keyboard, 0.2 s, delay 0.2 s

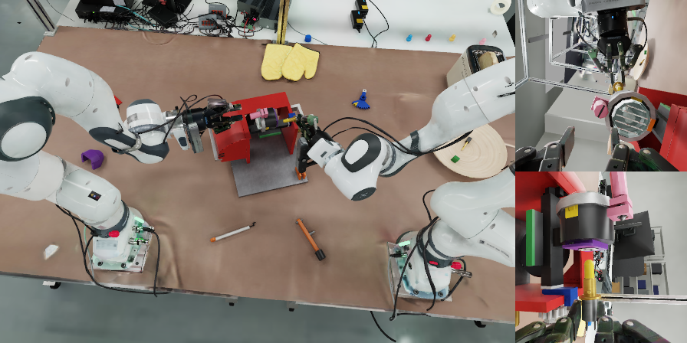R 154 862 622, -39 26 88, -7 -96 25, 18. L -53 827 623, 97 0 23, 5 98 -18, 40. Camera 1110, 1 90 44, 100 -1 0

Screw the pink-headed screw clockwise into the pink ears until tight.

R> x18 L> d4 s5 k6 l1 x1
